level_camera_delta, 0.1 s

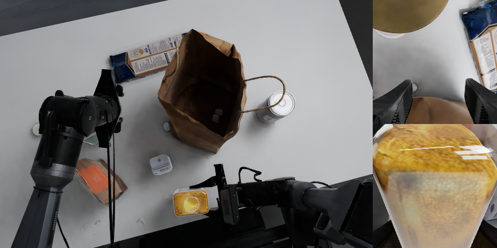R 38 705 -78, -91 39 -11, -12 0 99, 52. L -154 609 143, 9 95 29, 8 -30 95, 52. Camera 791, 2 99 17, 100 -2 0

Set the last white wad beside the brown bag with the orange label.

R497492500499500504487 L540528497489502486499
